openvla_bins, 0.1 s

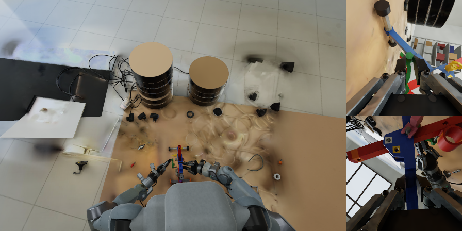R 46 316 1274, -88 -8 48, 4 97 24, 18. L -22 320 1407, 68 -59 43, -1 -60 -80, 13. Camera 1517, 0 -40 -92

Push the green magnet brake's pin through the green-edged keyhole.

128 128 128 128 128 128 0 129 129 128 128 128 128 0
